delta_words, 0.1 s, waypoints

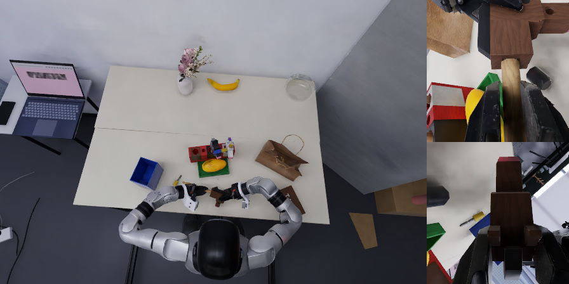R 47 1027 136, -84 51 -20, -22 -65 -73, 26. L -24 1017 156, 88 44 17, -26 75 -61, 13. Camera 1124, 1 93 35, 100 -1 0

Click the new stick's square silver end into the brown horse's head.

R left 3 up 1 near 1 tipaway 0 close 26 L left 1 up 1 near 1 open 13
